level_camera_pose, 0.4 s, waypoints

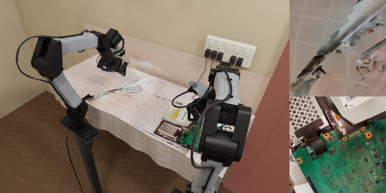R 217 615 627, -21 93 31, 85 1 53, 97. L -151 636 953, 17 91 37, 91 0 -42, 98. Camera 783, 0 64 76, 100 0 0
R554654407479593531585501553097 L462659488517591537591500458098

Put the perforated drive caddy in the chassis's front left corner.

R553650406477591534584501554098
